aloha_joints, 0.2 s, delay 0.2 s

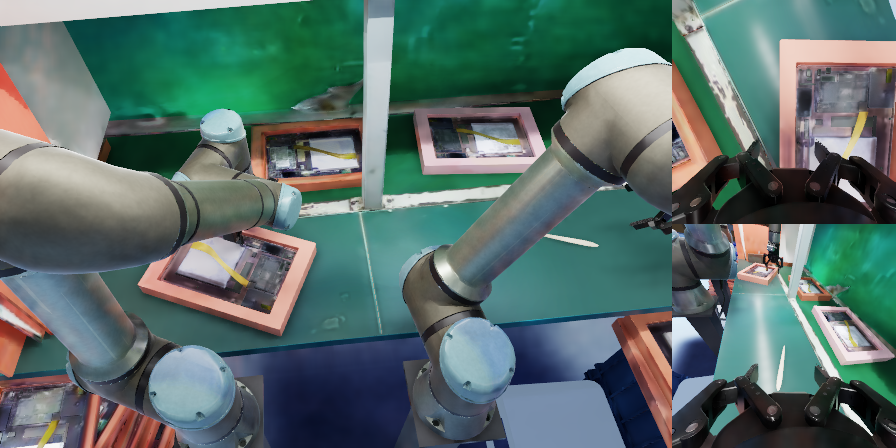R joints 10 -63 84 -70 -70 13, 307 -642 148, 24 66 -71, 97 -22 12, 88. L joints 63 -87 133 -137 -90 -91, 411 165 42, 0 0 -100, -91 41 0, 87. Camera -260 25 942, 59 -6 -80, -10 -100 0
[1.106, -1.526, 2.324, -2.384, -1.571, -1.596, 0.99, 0.177, -1.102, 1.462, -1.228, -1.219, 0.232, 1.00]

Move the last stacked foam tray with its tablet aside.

[1.106, -1.526, 2.323, -2.384, -1.571, -1.602, 0.18, 0.177, -1.102, 1.462, -1.228, -1.219, 0.232, 1.00]
